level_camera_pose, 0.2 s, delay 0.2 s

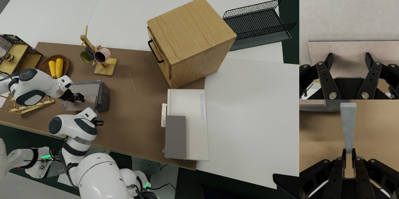R -441 819 159, 1 98 20, 100 0 -1, 14. L -586 784 302, 1 100 0, 100 -1 -1, 71. Camera 921, -14 93 34, 99 15 0
R390705290501598520600500499014 L353696325501600500600499499071

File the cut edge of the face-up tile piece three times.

R379705290501598520600500499000 L354697326500600500600500498070
